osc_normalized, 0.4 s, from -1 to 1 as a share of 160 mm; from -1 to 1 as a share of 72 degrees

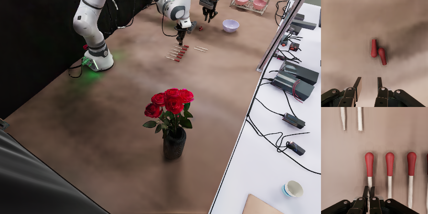R 373 -47 21, 3 0 -100, 5 -100 0, 5. L 449 287 68, -3 -2 -100, -97 25 2, 30. Camera 847 -1140 869, -29 48 -83, 86 51 0

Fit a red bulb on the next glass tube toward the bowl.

[0.003, 0.002, -0.003, 0.003, 0.000, 0.000, 0.52, -0.001, 0.005, -0.003, 0.002, -0.004, 0.002, 0.31]
